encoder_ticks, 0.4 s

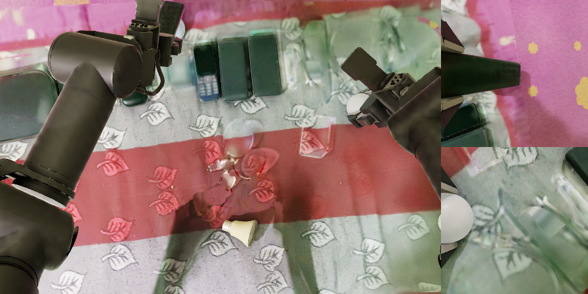R joints -35 -24 50 -41 -4 29 37, 454 -295 14, 16 18 -97, 76 -65 1, 56. L joints -40 10 -36 -54 44 52 20, 566 125 118, 45 -7 -89, -17 -99 0, 49. Camera 185 10 1130, 16 0 -99, -1 -100 0
1651,1769,2621,1578,2002,2378,2464,56,1597,2160,1638,1434,2546,2635,2273,49

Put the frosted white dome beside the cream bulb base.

1697,1701,2606,1386,1983,2492,2458,15,1666,2204,1735,1301,2777,2771,2476,6
